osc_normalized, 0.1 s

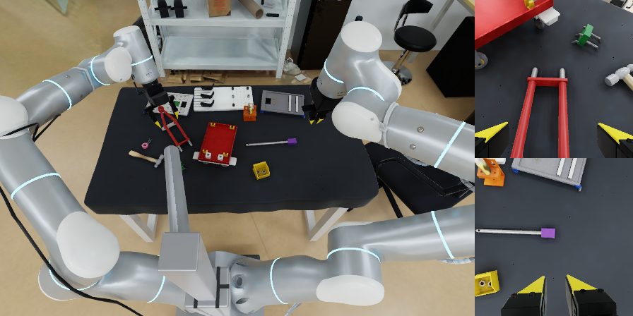R 517 -329 252, 17 3 -99, 18 -98 0, 17. L 645 260 92, -35 -27 -90, -63 78 1, 79. Camera -115 -42 965, 55 -1 -84, 1 -100 2

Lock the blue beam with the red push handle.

[0.000, 0.000, 0.000, 0.000, 0.000, 0.000, 0.61, 0.007, -0.011, 0.002, -0.008, 0.003, -0.015, -0.86]
